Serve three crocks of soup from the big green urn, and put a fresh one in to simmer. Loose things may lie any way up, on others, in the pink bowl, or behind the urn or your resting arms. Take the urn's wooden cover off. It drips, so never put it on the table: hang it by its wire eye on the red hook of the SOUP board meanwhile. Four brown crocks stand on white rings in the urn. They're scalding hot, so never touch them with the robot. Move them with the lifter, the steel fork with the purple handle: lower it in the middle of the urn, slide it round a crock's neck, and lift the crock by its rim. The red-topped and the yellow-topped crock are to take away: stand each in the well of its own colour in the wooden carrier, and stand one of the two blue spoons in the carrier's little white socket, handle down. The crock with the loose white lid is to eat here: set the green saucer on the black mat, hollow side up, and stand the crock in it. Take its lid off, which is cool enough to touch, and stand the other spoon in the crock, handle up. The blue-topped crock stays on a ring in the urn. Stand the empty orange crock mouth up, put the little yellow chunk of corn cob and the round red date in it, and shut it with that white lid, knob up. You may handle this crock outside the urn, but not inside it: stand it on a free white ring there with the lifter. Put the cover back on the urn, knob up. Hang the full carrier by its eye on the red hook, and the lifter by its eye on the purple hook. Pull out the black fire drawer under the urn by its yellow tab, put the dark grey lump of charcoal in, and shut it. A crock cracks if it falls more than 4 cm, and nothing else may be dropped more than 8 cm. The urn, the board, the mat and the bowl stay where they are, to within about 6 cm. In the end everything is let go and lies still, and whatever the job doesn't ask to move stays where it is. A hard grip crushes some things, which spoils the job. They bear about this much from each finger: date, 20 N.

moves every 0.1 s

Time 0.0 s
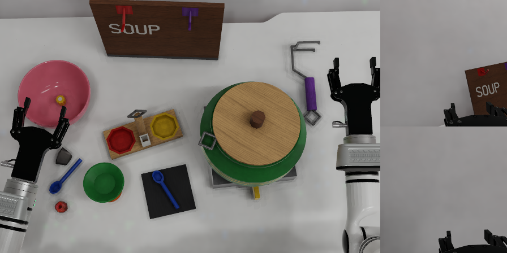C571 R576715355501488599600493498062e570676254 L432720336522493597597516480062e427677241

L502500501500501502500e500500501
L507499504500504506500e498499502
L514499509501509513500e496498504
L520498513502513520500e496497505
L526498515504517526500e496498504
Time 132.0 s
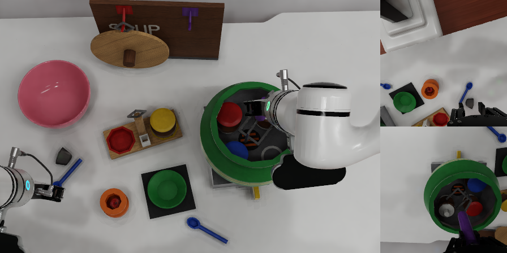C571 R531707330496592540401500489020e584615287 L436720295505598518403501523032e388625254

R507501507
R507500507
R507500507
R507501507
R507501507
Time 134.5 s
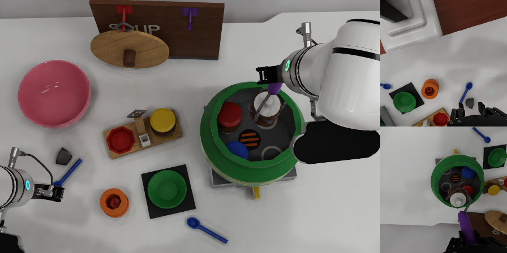C571 R532677331496592540401500489020e586597282 L436720295505598518403501523032e388625254

R501492501
hold
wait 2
R501499497500506500490
R502498493500510500490
R501497489500513500490
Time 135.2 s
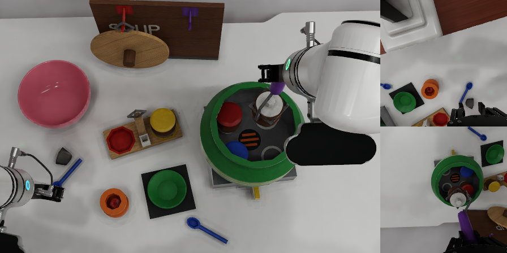C571 R533675329500592540400500501020e584595282 L436720295505598518403501523032e388625254

R502497487500517500490
R501497485500517499490
R501497485500517499490
R500496485500517499490
R499496485500517499490
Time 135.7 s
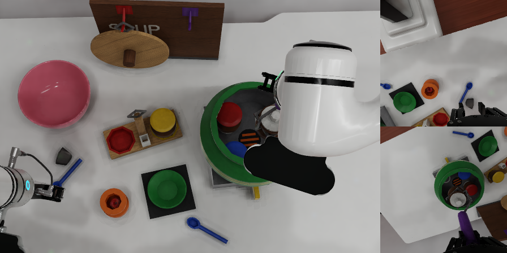C571 R535674322514592537407500536020e575592284 L436720295505598518403501523032e388625254

R498497485500518499490
R499498485500518500490
R498497484500517500490
R497497484500518499490
R496498486500516499490
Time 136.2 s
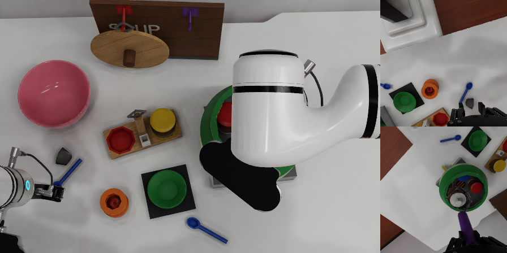C571 R535672314526592531425499566020e565590285 L436720295505598518403501523032e388625254

R496499488499513499490
R498499491499511500490
R498499495500506500490
R499500495500505499490
R498500493500508499490
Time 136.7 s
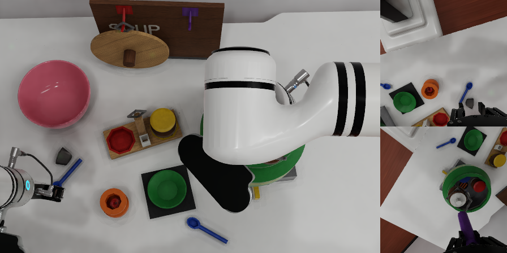C571 R534672310531592525437500577020e560590286 L436720295505598518403501523032e388625254

R497499492500509500490
R497499493500508500490
R499500495500505500490
R500500498
hold
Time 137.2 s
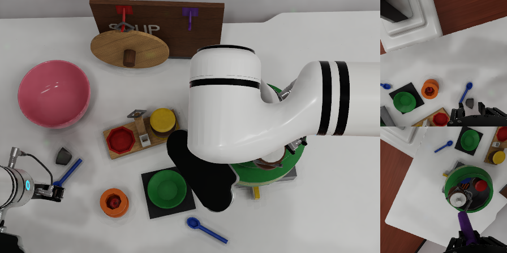C571 R533671308533592523444500583020e557590286 L436720295505598518403501523032e388625254

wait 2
R497500494500509500490
R495499488500517500490
R492500485499518499490
R492500485499518499490
R491500486500518500490
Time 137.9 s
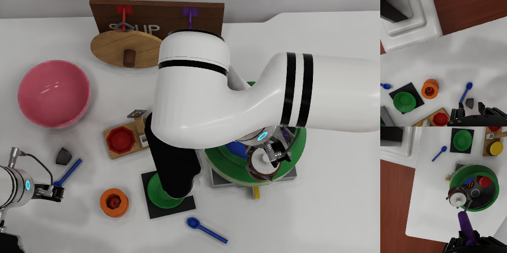C571 R530671302538592511473500596020e550591285 L436720295505598518403501523032e388625254

R491500487500518500490
R491501487499518500490
R490501487499518500490
R489502487500519499490
R489502488500519499490e484499496
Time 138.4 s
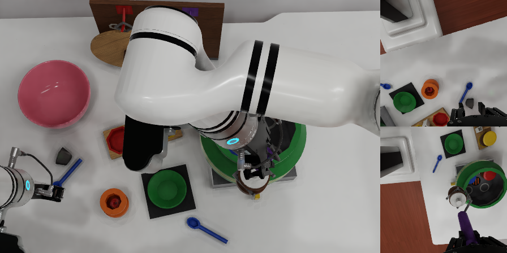C571 R526671296540592497508499600020e543592285 L436720295505598518403501523032e388625254

R489502488499518500490e486499496
R486502490500518501490
R487503490500518500490
R488504490499519499490
R487504491499519500490
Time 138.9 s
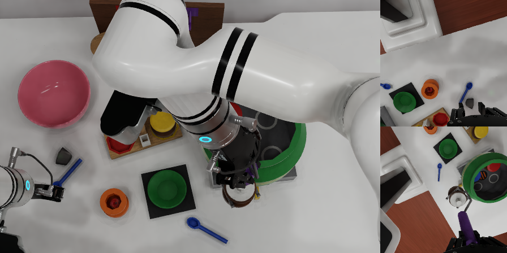C571 R519672291536592483542500591020e537594284 L436720295505598518403501523032e388625254

R487505491500518500490
R487505492500518500490
R486505493499519500490
R486506494499519500490
R487507494499519500490
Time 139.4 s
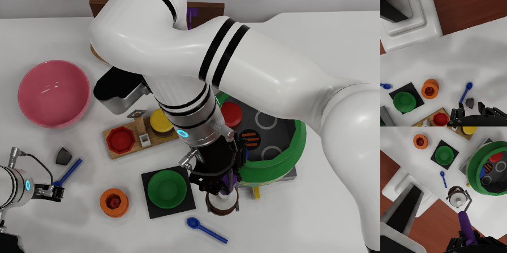C571 R512675287528592472571500570020e533598284 L436720295505598518403501523032e388625254

R487508496499519500490
R487508497500519500490
R487509498500519500490
R486509499499518500490
R487510500499519500490
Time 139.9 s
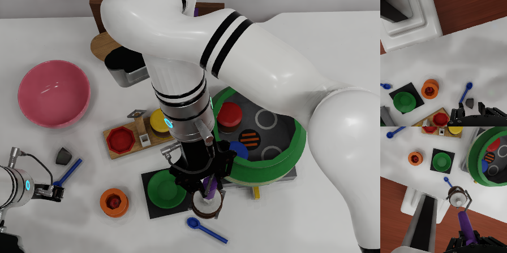C571 R505678286517592464591499541020e533602285 L436720295505598518403501523032e388625254

R487510499499519500490
R488510501500519501490
R488510502500519501490
R488510504500519501490
R488510504499519501490
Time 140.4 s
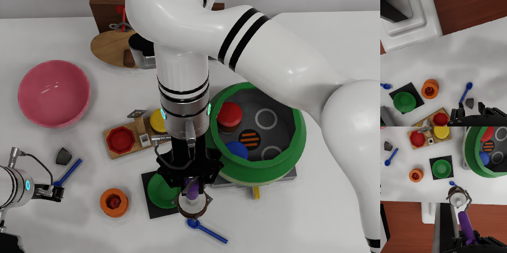C571 R499683287503592461600499506020e537604287 L436720295505598518403501523032e388625254

R489510504499519501490
R490511506500519500490
R491511507500519500490
R491511507500519501490
R492511507500519501490
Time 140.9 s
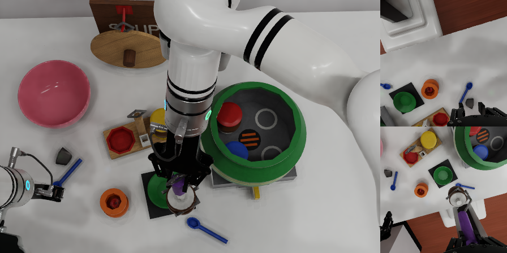C571 R493689290489592462596499471020e543606289 L436720295505598518403501523032e388625254

R492510508500519501490
R492510509500519501490
R493511509500519501490
R494511509500519500490
R494511510500519500490
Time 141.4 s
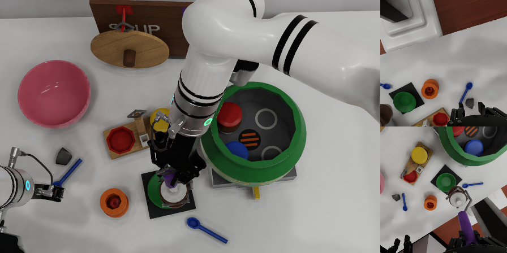C571 R490694294477592469579499439020e551607291 L436720295505598518403501523032e388625254

R493510510500519501490e517508502
R494510510500519501490e518509502
R497512511500519501490
R496512511500519501490
R497512508500513500490
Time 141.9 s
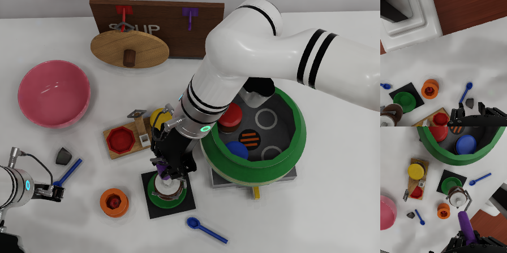C571 R487700299467592478554499416020e558609292 L436720295505598518403501523032e388625254

R498511505500507500490
R499510502500505501490
R499509501500504501490
R499506502
R499506501
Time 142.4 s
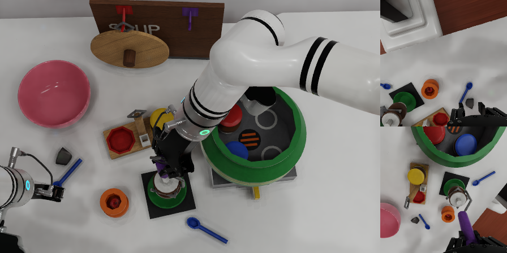C571 R486704301465592481549500413020e559611292 L436720295505598518403501523032e388625254

R499507500
R500508500e502512501
R499506500e502511501
R501504499
hold
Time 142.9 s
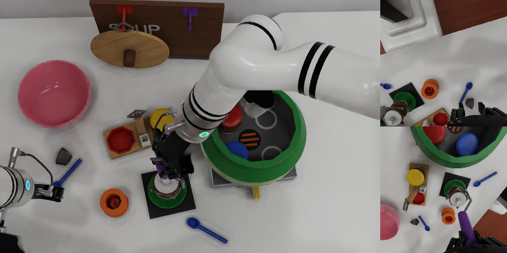C571 R486706301465592481549500413020e559614292 L436720295505598518403501523032e388625254

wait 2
R499508500
R499514500
R499515499
R499512499
R499509500
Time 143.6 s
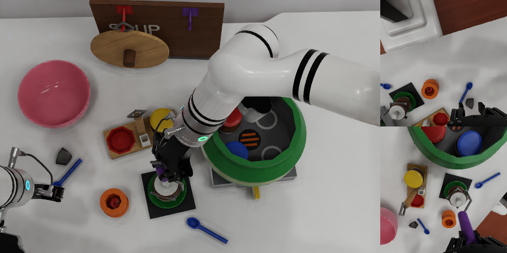C571 R486712301465592481548500412020e558617292 L436720295505598518403501523032e388625254

R500507500
R500507500
R500507500
R500505500
R500502500
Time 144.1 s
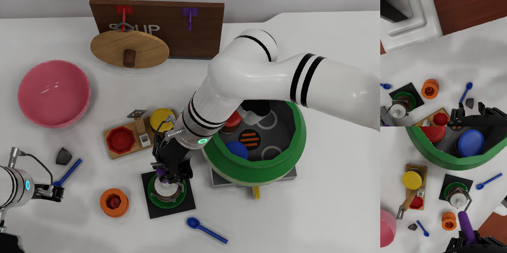C571 R486714301465592481548500412020e558619292 L436720295505598518403501523032e388625254

R504501499
R508501498e511504499
R511500498e514504499
R511500497
R511500497
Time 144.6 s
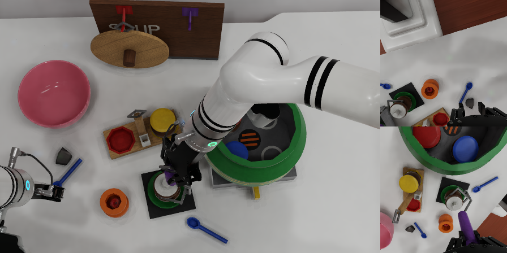C571 R490714299465592480549500413020e563620292 L436720295505598518403501523032e388625254

R510500498
R512500498
R513500497
R514500497
R513500497
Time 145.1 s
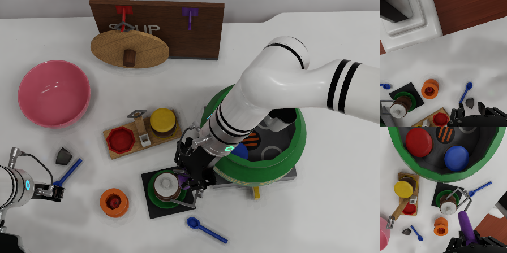C571 R496714298465592480549500413020e569619292 L436720295505598518403501523032e388625254

R509498498
R506496499
R503490500
R501484500
R500475500
